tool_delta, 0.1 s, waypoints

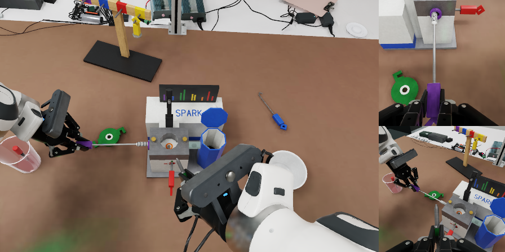R 28 509 172, -44 67 60, 80 0 60, 10. L -257 725 336, 62 78 -1, 0 -1 -100, 21. Camera 848, 6 87 49, 100 -7 0

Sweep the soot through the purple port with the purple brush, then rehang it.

R500500500500500500490 L498503499501500502480
